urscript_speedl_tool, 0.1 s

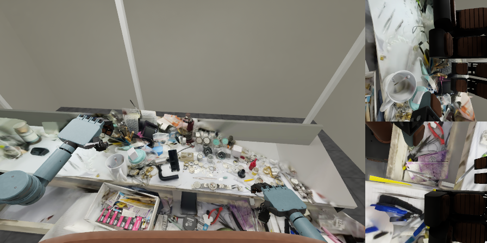R 335 688 262, -6 97 -24, -36 -25 -90, 106, tips -76 -55 119, -107 -175 113, -83 -188 109, -14 -81 61, 5 -92 52. L -328 456 452, -3 97 26, -10 -26 96, 36, tips -73 78 104, -75 121 111, -53 135 111, -12 83 62, 8 92 53. Base. Camera 704, 0 63 78, 100 1 0

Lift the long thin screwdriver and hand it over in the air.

speedl(in_tool([0.009, 0.005, 0.002, 0.00, 0.00, 0.00]), a=5) # right
rq_move(71) # right
set_thumb([0.000, 0.000, 0.000]) # right
set_index([0.000, 0.000, 0.000]) # right
set_middle([0.000, 0.000, 0.000]) # right
set_ring([0.000, 0.000, 0.000]) # right
set_little([0.000, 0.000, 0.000]) # right
speedl(in_tool([0.000, 0.000, 0.000, 0.00, 0.00, 0.00]), a=5) # left
rq_move(192) # left
set_thumb([0.000, 0.000, 0.000]) # left
set_index([0.000, 0.000, 0.000]) # left
set_middle([0.000, 0.000, 0.000]) # left
set_ring([0.000, 0.000, 0.000]) # left
set_little([0.000, 0.000, 0.000]) # left
set_base([0.000, 0.000, 0.00])
